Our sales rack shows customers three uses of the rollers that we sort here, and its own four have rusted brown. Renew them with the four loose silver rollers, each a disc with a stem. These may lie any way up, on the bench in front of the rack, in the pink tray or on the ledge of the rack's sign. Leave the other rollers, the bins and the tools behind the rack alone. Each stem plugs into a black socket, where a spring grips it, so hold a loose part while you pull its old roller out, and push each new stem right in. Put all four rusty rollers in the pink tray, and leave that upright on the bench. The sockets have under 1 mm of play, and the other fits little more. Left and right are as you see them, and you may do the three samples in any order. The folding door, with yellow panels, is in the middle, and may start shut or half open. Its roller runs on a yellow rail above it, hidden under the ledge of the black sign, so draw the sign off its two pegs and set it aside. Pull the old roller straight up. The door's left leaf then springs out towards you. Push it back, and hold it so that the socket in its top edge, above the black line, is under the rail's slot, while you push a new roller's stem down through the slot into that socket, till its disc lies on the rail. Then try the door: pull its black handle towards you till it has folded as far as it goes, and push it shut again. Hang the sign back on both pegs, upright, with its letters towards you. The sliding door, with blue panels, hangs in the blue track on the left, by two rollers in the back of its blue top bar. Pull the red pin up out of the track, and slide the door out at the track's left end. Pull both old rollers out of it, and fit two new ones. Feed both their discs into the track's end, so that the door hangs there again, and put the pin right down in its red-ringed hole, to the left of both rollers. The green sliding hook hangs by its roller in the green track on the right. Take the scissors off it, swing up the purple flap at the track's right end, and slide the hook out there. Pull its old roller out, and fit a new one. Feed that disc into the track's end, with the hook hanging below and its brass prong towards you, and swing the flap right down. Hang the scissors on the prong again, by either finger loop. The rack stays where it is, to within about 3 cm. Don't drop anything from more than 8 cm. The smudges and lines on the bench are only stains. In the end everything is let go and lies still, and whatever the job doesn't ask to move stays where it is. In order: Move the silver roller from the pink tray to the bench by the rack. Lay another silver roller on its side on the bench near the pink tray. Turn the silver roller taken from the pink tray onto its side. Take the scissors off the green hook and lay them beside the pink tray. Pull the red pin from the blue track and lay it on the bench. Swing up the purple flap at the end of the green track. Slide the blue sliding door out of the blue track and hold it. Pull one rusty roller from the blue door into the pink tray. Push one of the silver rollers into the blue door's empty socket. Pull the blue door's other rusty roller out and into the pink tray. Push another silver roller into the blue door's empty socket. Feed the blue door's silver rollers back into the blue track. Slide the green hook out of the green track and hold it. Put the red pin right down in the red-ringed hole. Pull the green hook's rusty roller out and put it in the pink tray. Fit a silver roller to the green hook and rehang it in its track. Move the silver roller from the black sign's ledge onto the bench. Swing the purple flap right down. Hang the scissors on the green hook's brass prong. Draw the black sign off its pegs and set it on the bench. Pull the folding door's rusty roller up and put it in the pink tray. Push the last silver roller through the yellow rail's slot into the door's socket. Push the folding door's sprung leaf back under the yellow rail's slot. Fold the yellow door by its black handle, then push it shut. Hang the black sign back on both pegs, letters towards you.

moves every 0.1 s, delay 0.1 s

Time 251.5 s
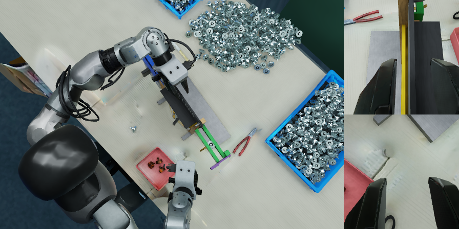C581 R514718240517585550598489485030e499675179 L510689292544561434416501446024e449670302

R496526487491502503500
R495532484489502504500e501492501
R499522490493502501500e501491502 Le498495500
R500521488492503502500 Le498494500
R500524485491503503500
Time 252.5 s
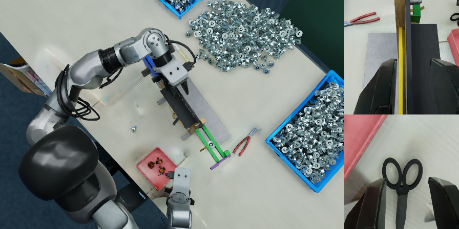C581 R508739225506598519598497482030e502672182 L510689291543561433416500446024e449669302

R500507486493503502500 L500500502
R502503488494502501500
R501503488494502501500
R501502490496502501500
R501501493497502501500
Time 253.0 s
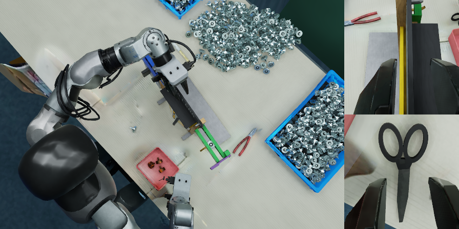C581 R507743217503600507598499479030e502673182 L510689292543561433416500446024e448669302

R503500496498502500500
R504500497498502500500
R502500496498502500500
R502500496498502500500
R502500498498501500500
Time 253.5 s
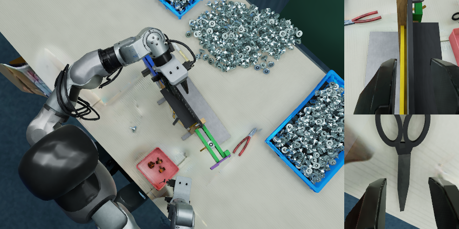C581 R507744214500600502597500478030e502673182 L510689292543561434416500446024e448668302

R503500499
R502499501
R503499501
R503499502
R504499502
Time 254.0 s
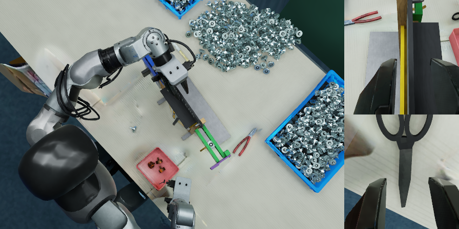C581 R506744213499600499597500477030e502673182 L510689292543561434416500446024e448668302

R504499502
R504498503
R504498503
R504498503
R504498503
R504499503
R504499503
R504498503
R504498503
R504498503
R504498503
R504498503
R504499503
R504499503
R504498503
R504498503
R504498503
R505498504
R505498504
R504498503
R503499503
R503499503
R504498504
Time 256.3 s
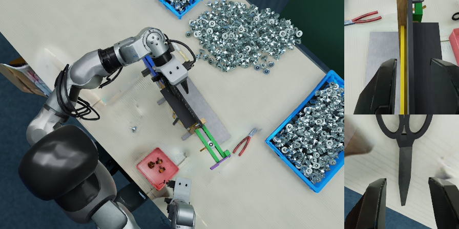C581 R506744213499600499597500477030e502673182 L510689292543561434416500446024e448668302

R504498503
R504498503
R504498503
R504498504
R505498504
R504498504
R504499504
R504499504
R504498504
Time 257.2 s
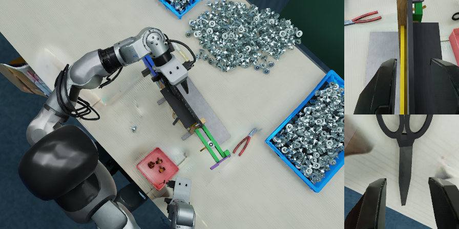C581 R506744213499600499597501477030e502673182 L510689292543561434416500446024e448668302

R504498504
R504498504
R504498504
R504498504
R504499503
R504499503
R504499503
R504498504
R504498504
R504499503
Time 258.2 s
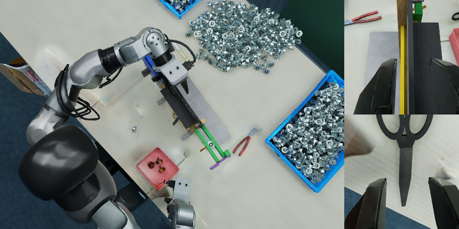C581 R507744213500600500597500477030e502674182 L510689292543561434416500446024e448669302

R503499502
R503499502
R503499502
R502499502
R502499502
R503499502
R503499502
R503499502
R502507502 L501505500
R501514503 L501509500
R501517502 L501511499
R502514500 L501510498
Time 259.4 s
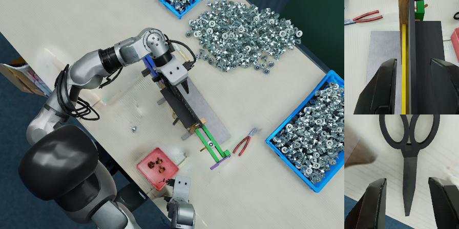C581 R506747214499600501597502477030e503677182 L511690292544561434416501445024e448669302

R503510499500499498500 L501508499
R504507500 L501508499
R504506501 L500509499
R503505502 L500509498
R503505502 L500509498
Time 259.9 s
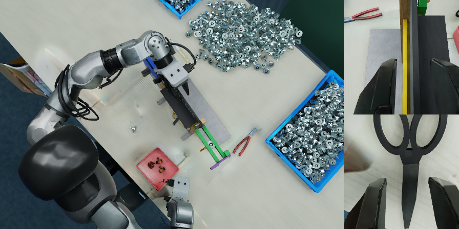C581 R506751213500600500597500478030e502681182 L511694292544561434416501445024e448671303

R503505503 L501508499
R503505503 L501508499
R503503503 L500506499
R503501502 L500505498
R503501503e502497502 L500503498
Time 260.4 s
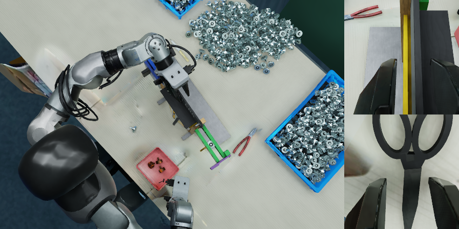C581 R506753213499600500598501478030e502683182 L511696292544561434416501446024e448672303

R503501503501500499470 L500502499500500501476
R502501503501501499470 L500502499500500501476
R502501502501501499484 L500502499500500501491
R503501501500501498489 L501502500
R503501501500501498489 L501502500
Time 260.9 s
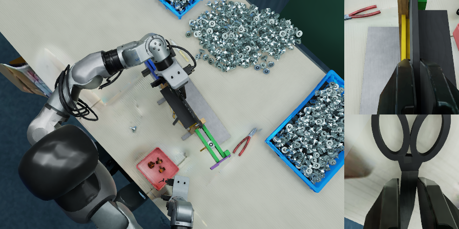C581 R505753214499600500598501478011e503682183 L511696291543561434416501446005e448672303

R503501501500501498489 L501502500
R503501501 L500502499
R503501501 L500502499
R503501501 L501502500
R503501501 L501502500
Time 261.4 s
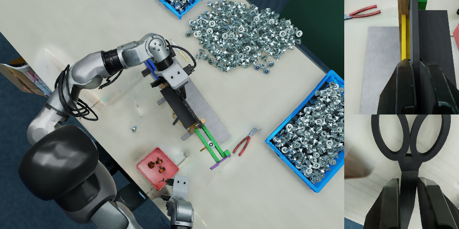C581 R505753214499600500598501478011e503682183 L511696291543561434416501446005e448672303

R503501501 L501502500
R503501501 L500502499
R503501501 L500502499
R503501501 L501502499
R503501501 L501502500
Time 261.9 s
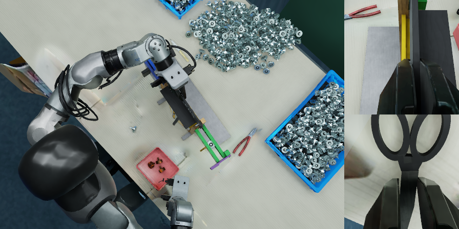C581 R505753214499600500598501478011e503682183 L511696291543561434416501446005e448672303

R503501501 L501502500
R503501501 L500502499
R503501501 L500502499
R503501501 L500502499
R503501501 L501502500
R503501501 L501502500
R503501501 L501502500
R503501501 L500502499
R503501501 L500502499
R503501501 L501502499
R503501501 L501502500
R503501501 L501502500
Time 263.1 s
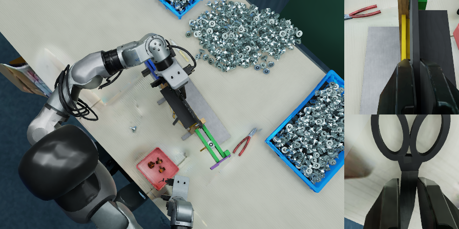C581 R505753214499600500598501478011e503682183 L511696291543561434416501446005e448672303

R503501501 L500502499
R503501501 L500502499
R503501501 L500502499
R503501501 L501502500
R503488501 L496502497
R503476501 L491501493
R507475514507503495490 L483500487
R511482527513505490490 L477500483
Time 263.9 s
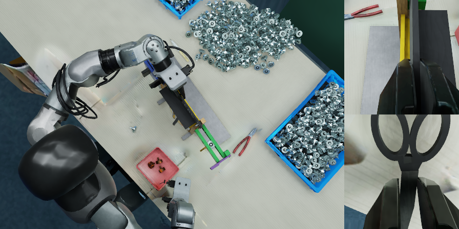C581 R507748213502600499597498477011e503678182 L509696290545562435417503445005e443672306

R513488530515506487490 L469505489497500502496
R513489526513505487490 L465509497497499501496
R512490523512504488490 L465509499497499501496
R512491521512504488490 L467513500498497500496
R512491520512504488490 L469517502498495500496
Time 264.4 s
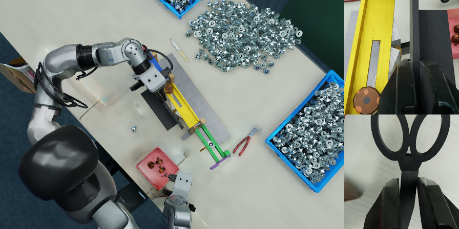C581 R511745221517598514594488469011e501675181 L495700291546562436419499441005e429673311

R512491519512503488490 L471518504498494499496
R513491519513502488490 L474519503498493498496
R512491518513502487490 L476522505499491498496
R512490519513502487490e492513492 L477522505499491498496
R511489519512502487490 L478523506499490497496
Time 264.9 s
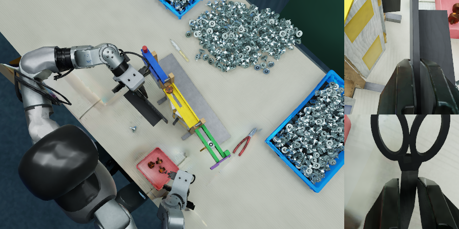C581 R514743227534590528589479461011e498677178 L481712295555561443430497429005e411676310

R511490516512502487490 L478526507499489497496
R510491514511502487490 L479526506500490498496
R509491514512502487490 L479525506500489498496
R508490515512501487490 L477526508501488498496
R506491513511501488490 L476526509501488498496
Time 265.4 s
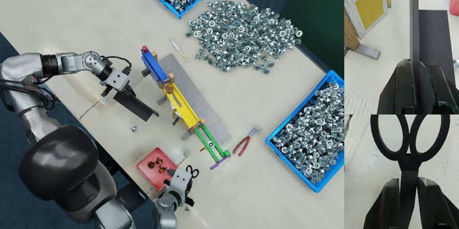C581 R517741232549577540584471453011e494684175 L470724300566560455445497416005e400676306

R506491514511501488490 L475525508501489498496
R505491513512502488490 L473525508501488499496
R504491512511502489490 L472525509502488500496
R504490513512501488490 L469522509502489500496
R503490513512501488490 L465520509502489500496
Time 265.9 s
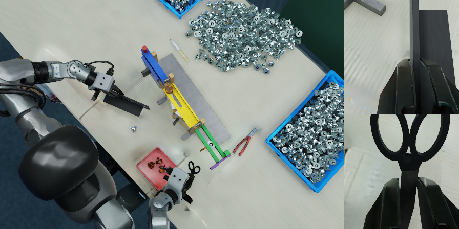C581 R519739236560564548578467446011e489690173 L460734303573560468460499408005e395675303

R503491512511502488490 L464518509502489501496
R503490513512502487490 L476517504501494501496
R503488516515502485490 L488516501
R502485518516503484490 L494515499
R500484518517503484490 L494515498
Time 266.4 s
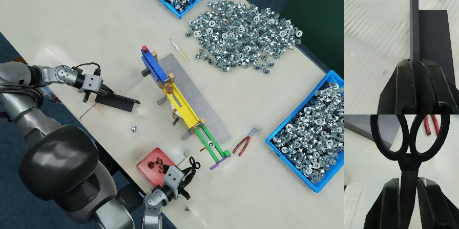C581 R520735242574539555567464436011e484699174 L451741306577560477471501404005e393676302

R499485517515502484490 L494512498
R498486515514502486490 L494510497
R498487514511501488490 L494508497
R497489511509501491490 L494507497
R497490509508501493490 L494506497
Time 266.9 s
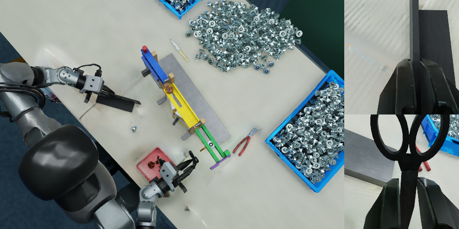C581 R521732248581516557558463427011e480706178 L451744307577560478471501404005e394678303

R497491508507501494490 L494505497
R498491508507500494490 L494505496
R498491508507500494490 L494505496
R497491508507501494490 L494505496
R497492507505500496490 L494505496
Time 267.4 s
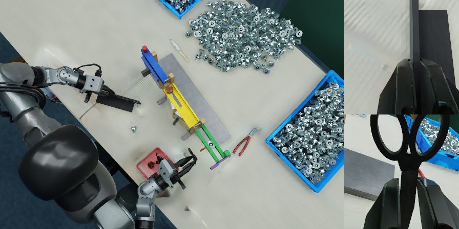C581 R520730250583504556553464423011e479710181 L451744307577560478471502404005e394679303

R498493505504500498490 L495505496
R498494503503499499490 L495505496
R498495503 L495504496
R498495503 L495504496
R498495503 L496504497
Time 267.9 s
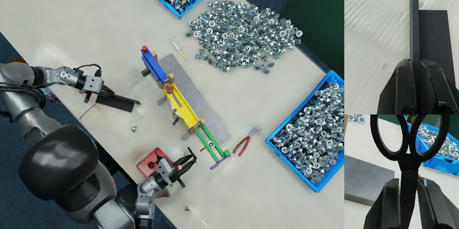C581 R520729251583502555552465423011e478711182 L450744307577560478471502404005e394679303

R498495503 L495504497
R498495503 L495505497
R498495503 L495504497
R498495503 L495504497
R498495503 L496504497
R498495503 L495505497
R498495502 L495505497
R498496502 L495504497
R499497501 L495504497
L496504497
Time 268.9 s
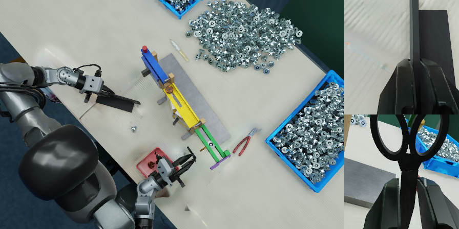C581 R520728251583501556553466422011e479711182 L450744307577560478471502404005e394679303

L496504497
L495504497
L495504497
L495504497
L495505497
L495504497
L495504497
L495504497
L495505498
L495505497
R506500504500503500490 L496504497499500502520
R512499508499505501490 L496504497499500502520
R515502509498505501490 L495504497499500502513
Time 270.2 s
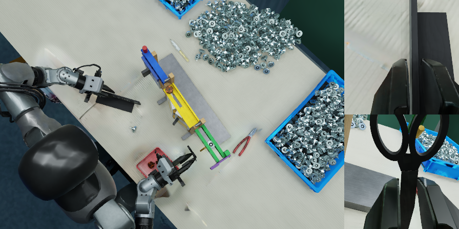C581 R521727253583500555552466421011e479711183 L450744307577560478471502404016e394679303

R515505506498504502490 L495504498
R513506505499503501490 L496504497
R512508504 L496503497
R509506503 L496497497
R506504501 L496493498
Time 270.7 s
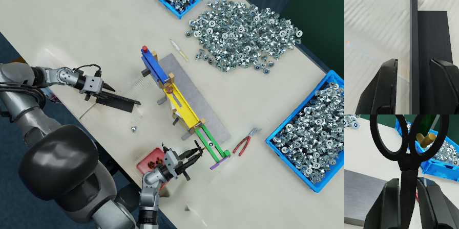C581 R526728256586501552549465420011e481714187 L450744307577560478471502404023e394678303

R504502500 L496491498
R503502500 L498492498
R503502501 L498492499
R503501501 L498493499
R503501501 L498494499
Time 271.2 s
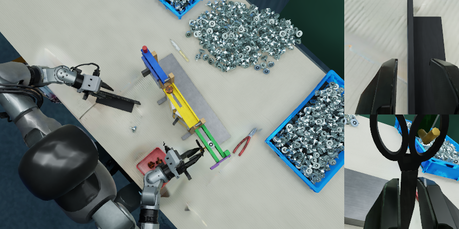C581 R527729257586501552549465420011e481715188 L450740306576561477470502404023e393675302

R503501500 L499494499
R503501500 L498494499
R503501500 L498497499
R503501500 L498499499
R502501500
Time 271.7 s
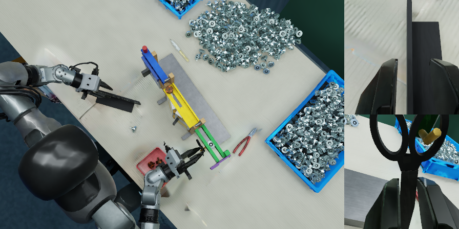C581 R527729257586501552549465420011e481715188 L450738306576561477470501404023e392673301

R502501500
R502501500
R502501500
R502500500
R502500500
R502500500
hold
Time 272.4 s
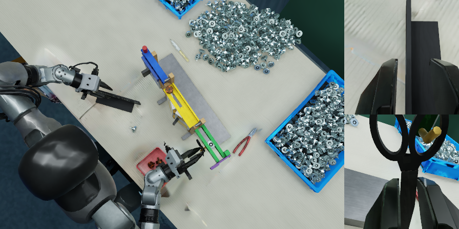C581 R527729257586501551549465420011e481715188 L449738306576561477471501404023e392673301

R502500500
hold
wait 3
R501503501
R501506501
R501508501
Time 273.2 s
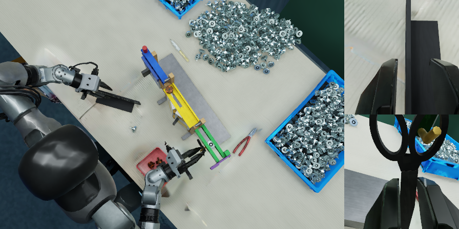C581 R528730257586502551548466419011e482715189 L449738306576561477471501404023e392673301

R501507501
R500507502
R499504502
R498502501
R498500501500499500516
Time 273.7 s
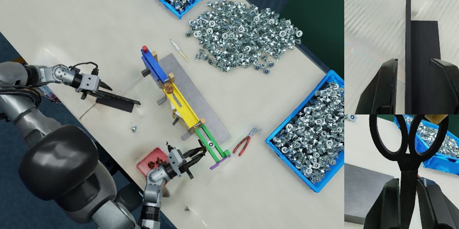C581 R529732257586502550548466419011e481716190 L449738306576561477471501404023e392673301

R498500501500499500516
R498500501500499500512
R498500501
hold
hold
